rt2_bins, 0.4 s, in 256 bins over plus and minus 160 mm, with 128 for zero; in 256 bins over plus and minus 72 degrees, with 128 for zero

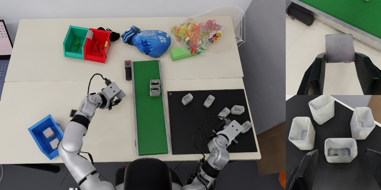R 269 -359 51, 54 -59 -59, -74 -68 1, 64. L 407 127 89, 46 -52 -72, -81 -58 -10, 36. Camera 30 8 1008, 39 1 -92, 0 -100 -1

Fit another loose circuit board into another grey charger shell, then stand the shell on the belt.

0 131 125 110 128 128 127 58 122 123 145 150 102 89 185
